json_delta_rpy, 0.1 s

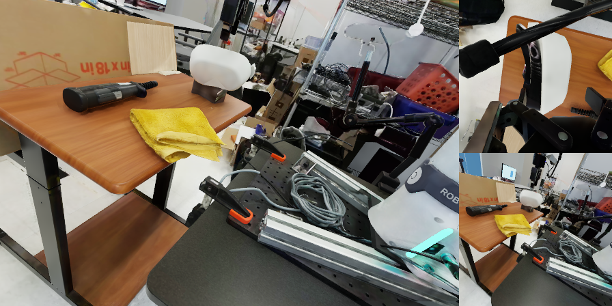R 552 -167 194, 6 -14 -99, -29 94 -15, 88. Camera 235 439 253, 27 -82 -51, -83 -46 30

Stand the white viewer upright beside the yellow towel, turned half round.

{"arm": {"position": {"x": -0.1, "y": -0.3, "z": 0.0}, "rotation": {"roll": -0.1, "pitch": 0.0, "yaw": 0.0}}}
